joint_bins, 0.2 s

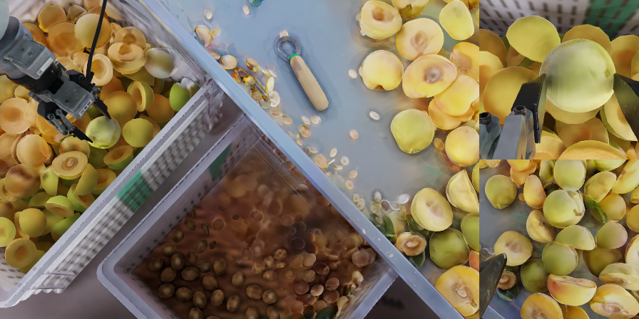R joints -57 -48 7 128 124 -18 -2, 422 -331 159, 55 15 -82, 27 -96 1, 101. L joints 140 41 -47 -86 -46 -20 30, 371 283 -179, -7 -47 -88, -99 13 0, 49. Camera 207 -72 767, 23 11 -97, 45 -90 0

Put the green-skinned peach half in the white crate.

128 128 128 128 128 128 128 255 131 129 127 130 128 127 127 114
